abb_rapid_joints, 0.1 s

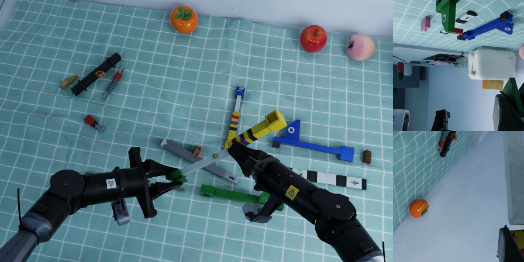R joints 28 76 -48 -83 -24 -44, 304 -30 273, 58 76 -29, -20 48 85, 19. L joints -10 70 -34 100 -46 105, 254 92 197, 38 -80 -47, 90 43 -2, 24. Camera -5 3 1022, 41 6 -91, 15 -99 0
T_ROB_R: MoveAbsJ [28.4,75.5,-48.0,-83.1,-23.6,-44.4], vmax, fine, tool0;
T_ROB_R: g_MoveTo 19.3;
T_ROB_L: MoveAbsJ [-9.6,70.1,-34.4,99.9,-45.8,104.8], vmax, fine, tool0;
T_ROB_L: g_MoveTo 23.8;

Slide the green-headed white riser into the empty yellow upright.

T_ROB_R: MoveAbsJ [26.8,76.0,-43.8,-66.0,-28.9,-63.9], vmax, fine, tool0;
T_ROB_R: g_MoveTo 0.0;
T_ROB_L: g_MoveTo 0.0;
